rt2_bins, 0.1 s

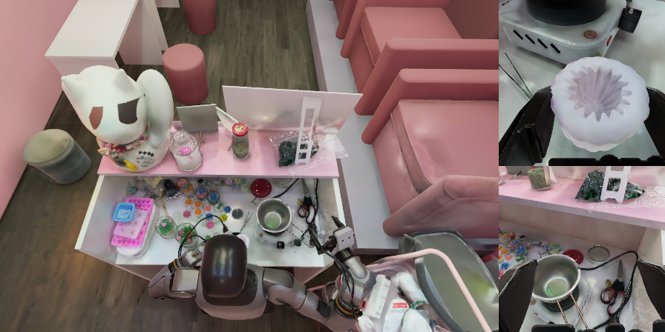R 166 -275 331, 88 38 -27, 40 -92 -1, 82. L 175 -20 59, 32 -84 -43, -93 -37 3, 60. Camera -102 -50 1135, 51 1 -86, 2 -100 1

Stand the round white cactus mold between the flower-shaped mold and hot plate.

0 128 128 128 128 128 128 0 129 128 123 128 127 128 195
